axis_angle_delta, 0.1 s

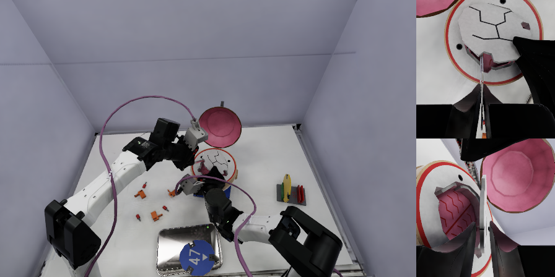R 380 -70 188, 98 21 -6, 16 -48 86, 18. L 400 3 226, 39 -62 -69, -85 -53 0, 4. Camera -46 -53 878, 65 -1 -76, -4 -100 -2

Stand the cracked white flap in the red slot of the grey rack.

right position: 0.1 -0.1 0.3; rotation: 0.72 -0.15 -0.68 0.6; gripper: 0.0
left position: 0.0 0.0 0.0; gripper: 0.0
